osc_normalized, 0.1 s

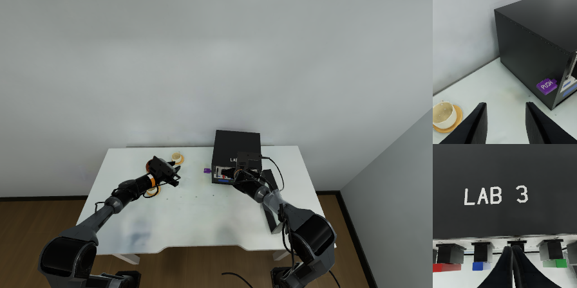R 413 -159 190, 65 -7 -76, -13 -99 -1, 0. L 419 128 231, 71 -58 -40, -65 -76 -5, 29. Camera -51 -34 945, 64 -2 -77, -3 -100 1

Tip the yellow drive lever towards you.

[-0.006, 0.004, 0.000, 0.000, 0.000, 0.000, 0.99, -0.002, -0.001, -0.003, 0.000, 0.000, 0.000, 0.40]
